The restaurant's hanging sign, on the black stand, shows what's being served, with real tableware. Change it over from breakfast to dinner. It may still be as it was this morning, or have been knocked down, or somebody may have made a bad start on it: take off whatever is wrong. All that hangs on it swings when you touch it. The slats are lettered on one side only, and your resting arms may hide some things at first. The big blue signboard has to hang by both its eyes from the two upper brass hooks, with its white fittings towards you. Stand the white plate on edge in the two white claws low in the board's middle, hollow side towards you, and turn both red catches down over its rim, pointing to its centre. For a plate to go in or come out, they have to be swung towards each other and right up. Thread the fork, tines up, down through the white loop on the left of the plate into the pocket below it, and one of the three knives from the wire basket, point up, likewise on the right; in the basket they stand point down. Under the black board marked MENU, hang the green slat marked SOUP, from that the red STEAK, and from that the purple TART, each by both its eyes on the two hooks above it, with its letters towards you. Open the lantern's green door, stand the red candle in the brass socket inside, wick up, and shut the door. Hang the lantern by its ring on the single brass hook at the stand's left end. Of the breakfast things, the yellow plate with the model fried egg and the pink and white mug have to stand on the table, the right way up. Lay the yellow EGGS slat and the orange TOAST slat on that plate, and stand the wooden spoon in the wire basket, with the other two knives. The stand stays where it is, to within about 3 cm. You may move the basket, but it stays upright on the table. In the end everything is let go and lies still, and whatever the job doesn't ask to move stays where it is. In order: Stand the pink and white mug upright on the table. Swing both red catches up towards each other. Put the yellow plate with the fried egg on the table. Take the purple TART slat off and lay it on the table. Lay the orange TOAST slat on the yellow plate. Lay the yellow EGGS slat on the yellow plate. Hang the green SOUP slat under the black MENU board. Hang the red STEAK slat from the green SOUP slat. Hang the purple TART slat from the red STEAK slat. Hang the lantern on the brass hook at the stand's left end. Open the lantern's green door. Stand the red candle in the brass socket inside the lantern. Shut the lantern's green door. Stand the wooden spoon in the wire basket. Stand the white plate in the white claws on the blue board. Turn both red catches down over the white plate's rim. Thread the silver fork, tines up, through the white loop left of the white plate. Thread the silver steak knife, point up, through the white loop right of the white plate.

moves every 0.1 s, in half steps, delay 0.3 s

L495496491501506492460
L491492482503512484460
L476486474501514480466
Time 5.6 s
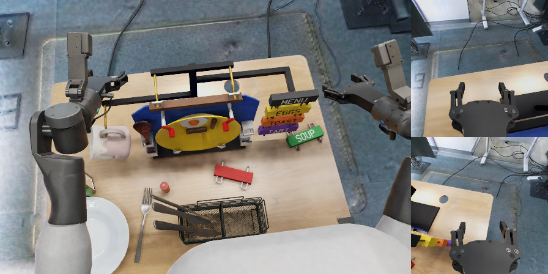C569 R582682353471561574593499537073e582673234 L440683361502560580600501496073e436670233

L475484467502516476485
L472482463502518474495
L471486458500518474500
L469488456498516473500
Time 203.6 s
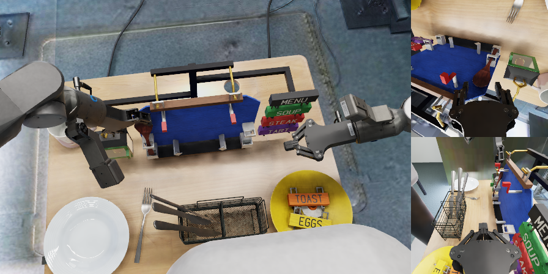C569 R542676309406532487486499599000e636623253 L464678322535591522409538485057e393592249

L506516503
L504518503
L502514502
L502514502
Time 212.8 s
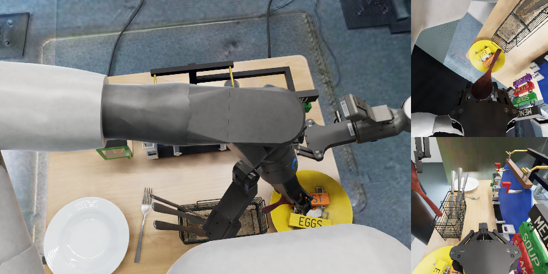C569 R542676309406532487486499599000e636623253 L538651276534593487440532574044e437576283

hold
L487516496
L472534495
L470552495500502502500
L477560494
L483568491
L489572494
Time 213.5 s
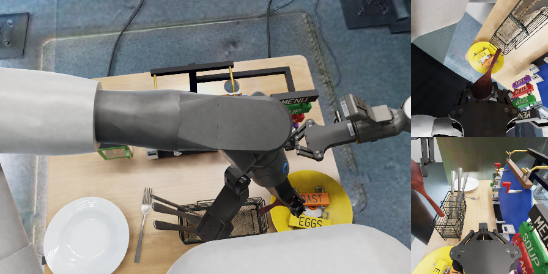C569 R542676309406532487486499599000e636623253 L536655276535593488441532574044e435580283

L491570492
L493560493
L495540493
L497532495
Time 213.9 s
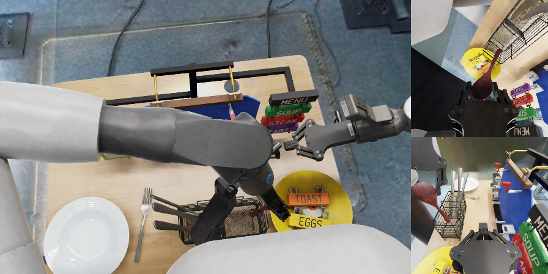C569 R542676309406532487486499599000e636623253 L533670276534593488442531575044e433589285

L498532500
L496524497
L498520498
L500520500
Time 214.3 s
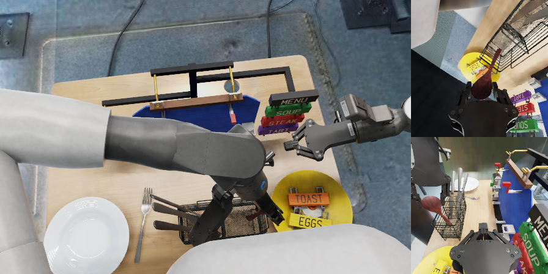C569 R542676309406532487486499599000e636623253 L532678275534593487442532575044e433595286

L498520500
L498512500e500518500
L500512500e500518500
L502514502
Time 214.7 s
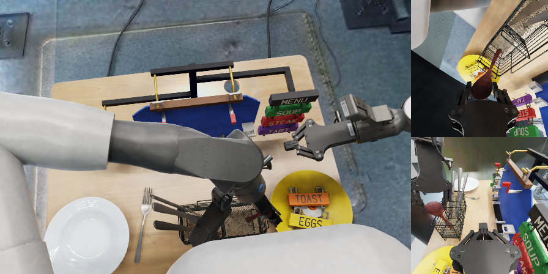C569 R542676309406532487486499599000e636623253 L532681275534593487442532575044e433597287

L500516502
L498514500
L496510497
L494510497
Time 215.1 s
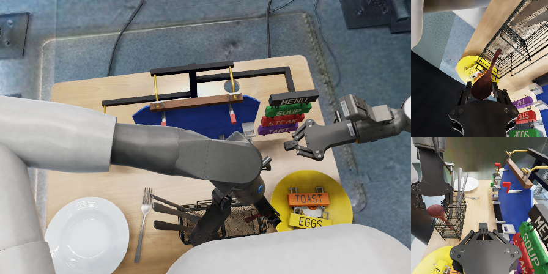C569 R542676309406532487486499599000e636623253 L533683275534593487442532575044e433600287

L494510497
L494510497
L494508497
L492508497
L492508497
L494508497
L494508497497500504516
L492508497497500504516
L494506499500500502511
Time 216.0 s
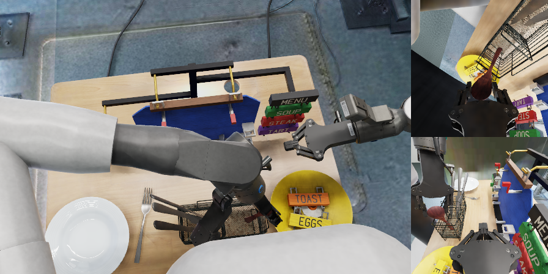C569 R542676309406532487486499599000e636623253 L533684275535593488442532575044e433601287

L498504500
hold
hold
hold
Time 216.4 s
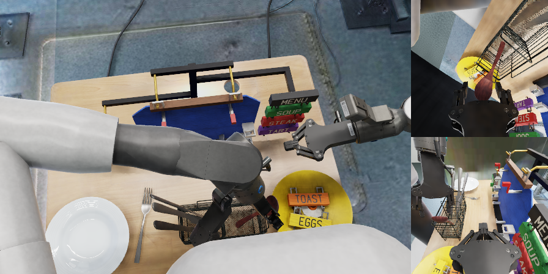C569 R542676309406532487486499599000e636623253 L533684275534593487441532574059e434601287

hold
hold
hold
hold
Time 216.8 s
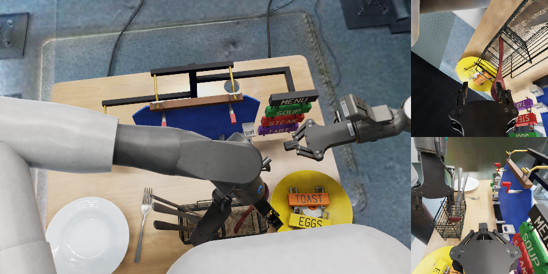C569 R542676309406532487486499599000e636623253 L532685275534593487441532574059e433600287

L491480503
L485462506
L482450513500496500494
L477450514498494500494
L469470517490484500488
L464488518484474501488
L460502520482470501488
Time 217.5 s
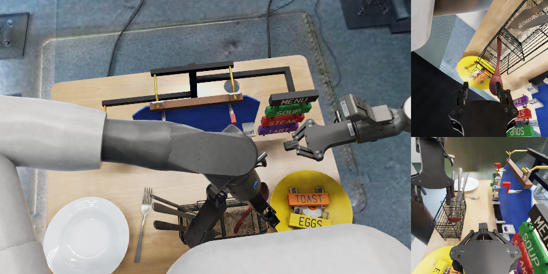C569 R542676309406532487486499599000e636623253 L529678275533593486440533573056e430597285

L460506521480468501488
L458508519477466502488
L458510519479466503488
L458510521479468503488
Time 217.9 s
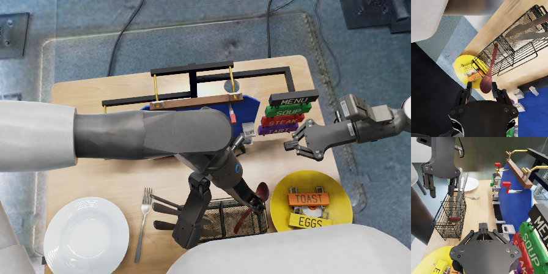C569 R542676309406532487486499599000e636623253 L522676278536591481428540557040e422595281

L458510519477468502491
L456510519478466500495
L456510519480466501500e461516469
L456510519479466503500
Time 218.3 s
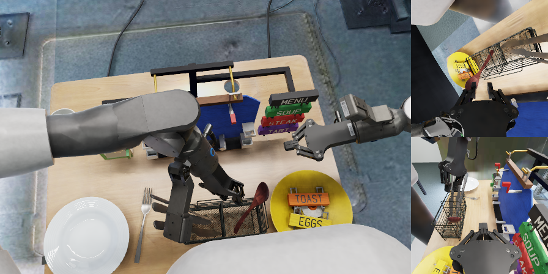C569 R542676309406532487486499599000e636623253 L514678281540588475417546531023e415596276

L460508520478468500500
L458510521478468500500
L456512521480466501500
L456512519480466501500
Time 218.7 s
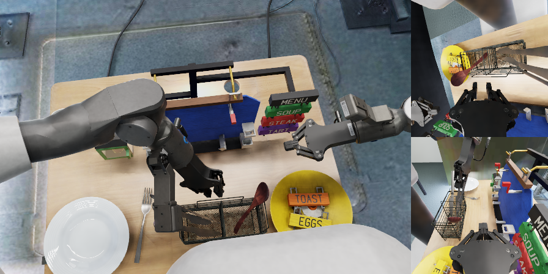C569 R542676309406532487486499599000e636623253 L504680285546584471413549500020e407598270

L456512519478466500500
L456512521478466500500
L456512521478468500500
L456514521478468500500
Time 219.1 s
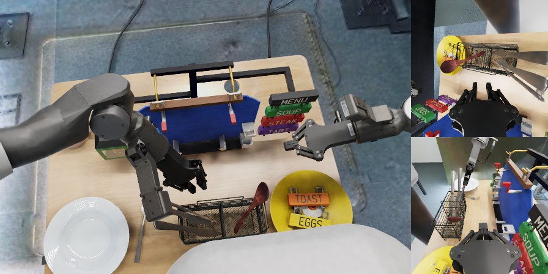C569 R542676309406532487486499599000e636623253 L496682288554579470416546472020e402599264

L454516519478468500500
L455516515478468500500
L455514513478466500500
L456514509476468498500e481520468
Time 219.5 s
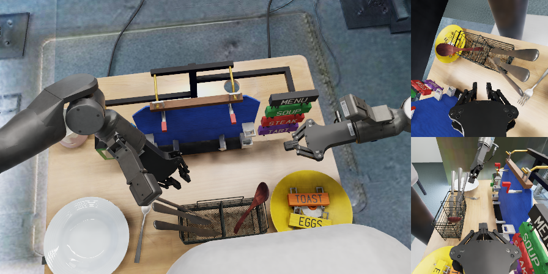C569 R542676309406532487486499599000e636623253 L488684291560574470424540449020e399601260

L457514505476468498500e481520468
L459514503476468498500
L458512499476470496500
L457514493476470498500
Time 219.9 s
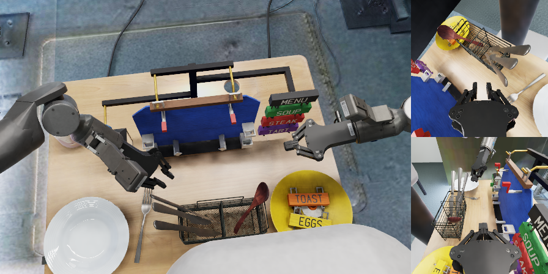C569 R542676309406532487486499599000e636623253 L480687293567569472438530427020e395603255

L455514490476468498500
L457512489474468496500
L458514487474470498500
L458514485474470498500
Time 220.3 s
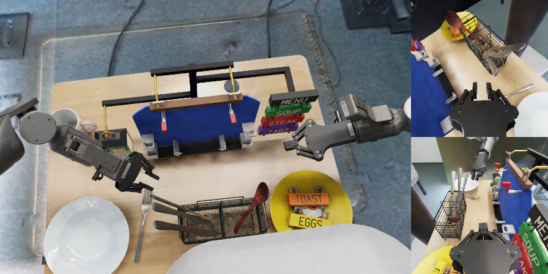C569 R542676309406532487486499599000e636623253 L472689292574562476457517411020e392605249

L458512483474470496500
L457512480474470496500
L457512480474470496500
L456512482476470496500
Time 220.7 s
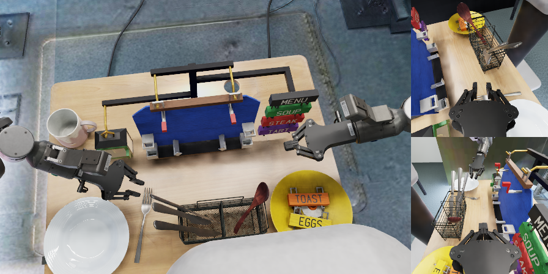C569 R542676309406532487486499599000e636623253 L463692288581555482480498402020e389606241

L457512480476470498500
L457512480474470498500
L457512480474470496500
L457512478474470496500
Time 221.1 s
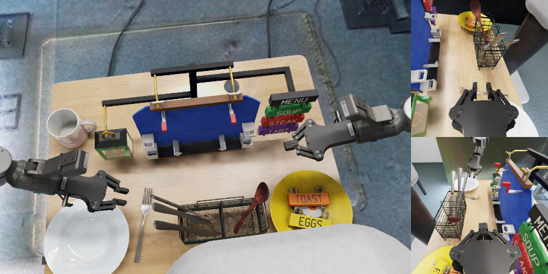C569 R542676309406532487486499599000e636623253 L455693285586551489498482402020e387606234

L457512476474470496500
L457512478474470496500
L455512478474470496500
L455512478474470496500
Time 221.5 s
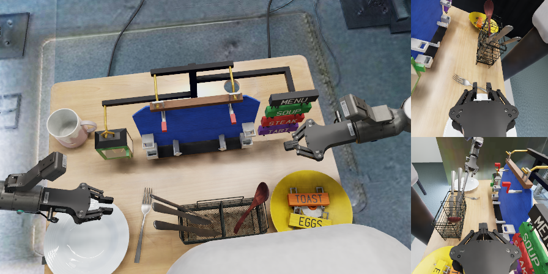C569 R542676309406532487486499599000e636623253 L447695280589546498517463409020e386606227

L455512476476470496500
L455514476476470496500
L455514476474470496500
L455514476474470496500
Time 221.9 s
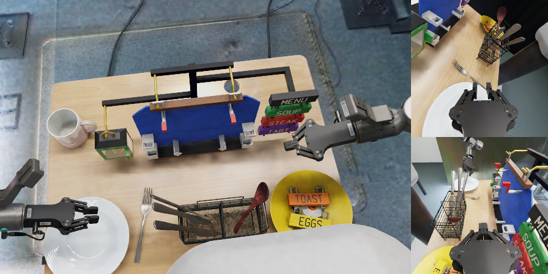C569 R542676309406532487486499599000e636623253 L439698276589544509534447423020e386606221

L454512474476470496500
L454514474474470496500
L454514474474470496500
L454516474476470496500
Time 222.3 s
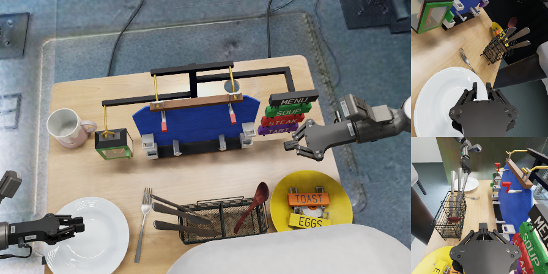C569 R542676309406532487486499599000e636623253 L429700271588543522547431445020e386605215

L454518474476470496500
L454520472474470498500
L454520472474470498500
L452524471476470498500
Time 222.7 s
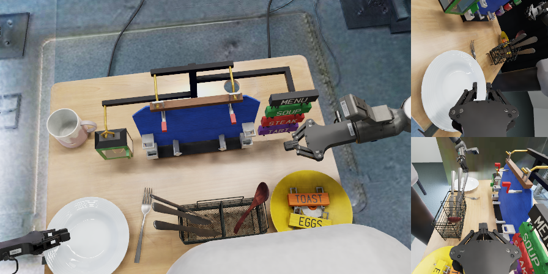C569 R542676309406532487486499599000e636623253 L422703266584544531553422467020e386604211

L452528471476470498500
L454532470476472500500
L460530473478478500500
L471522481484484501500
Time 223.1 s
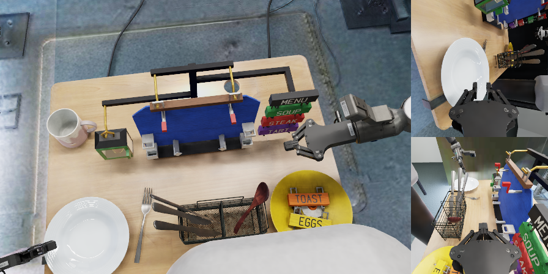C569 R542676309406532487486499599000e636623253 L413707261578548540555417493020e386603208

L478520486487488502500
L482518489490488500500
L482518489492490501500
L485514491492494501500
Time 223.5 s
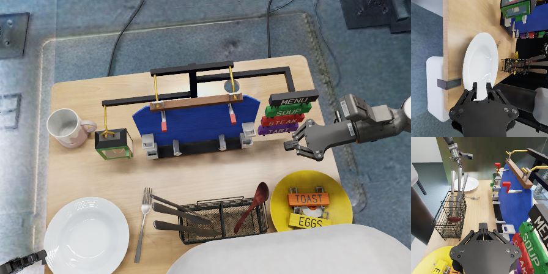C569 R542676309406532487486499599000e636623253 L406712256572554544554417513020e386604208

L491508494496496501500
L490508496496496501500
L489510494496494501500
L489512494495494503500
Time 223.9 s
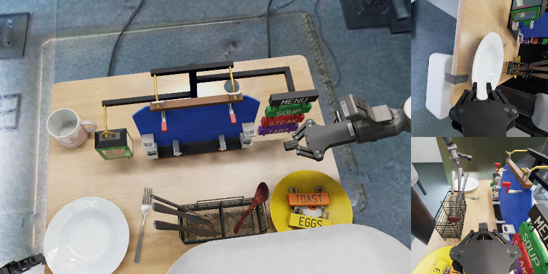C569 R542676309406532487486499599000e636623253 L403715254569556545553418521020e386604210

L489512494493496503500
L492506499
L496502499
L498500500
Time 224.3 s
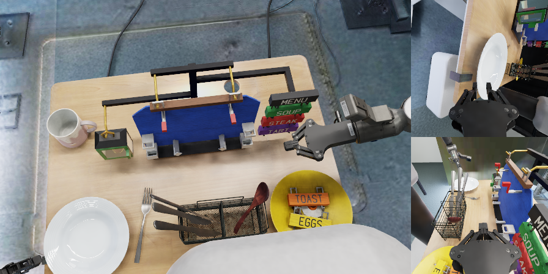C569 R542676309406532487486499599000e636623253 L402717253567559545553419526020e386604210

L498500502
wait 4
L506510511502498500500
L513516518
L513514508
L511512506
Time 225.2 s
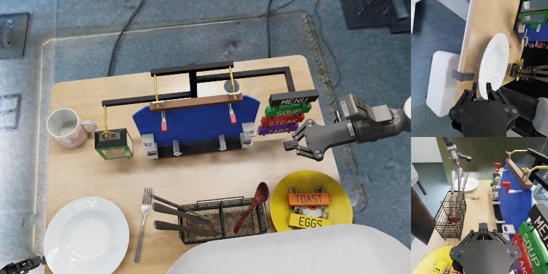C569 R542676309406532487486499599000e636623253 L401718254567559545553420527020e386605211

L513514506
L513512506
L510508504
L510508504
